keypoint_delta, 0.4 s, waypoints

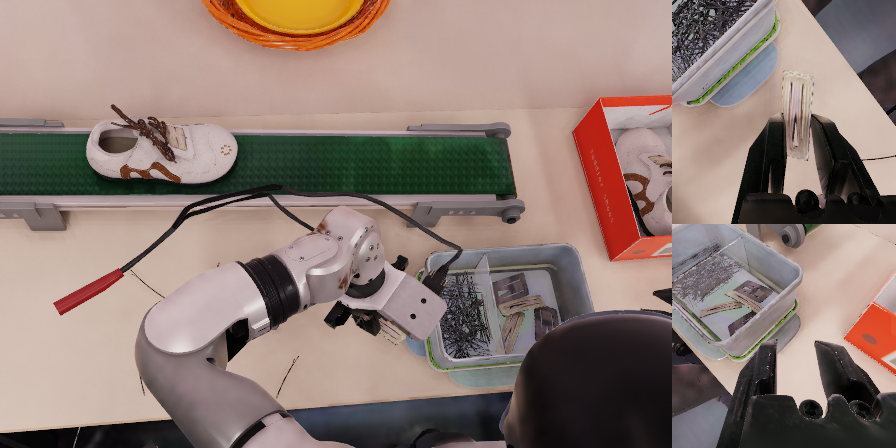R 469 748 251, -61 58 54, 68 2 74, 26. L 144 782 228, 32 93 -19, -57 4 -82, 16. Camera 852, 11 91 40, 99 -12 0

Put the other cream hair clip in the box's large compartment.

R500500500503500503497500497 L504479498542488521516489500
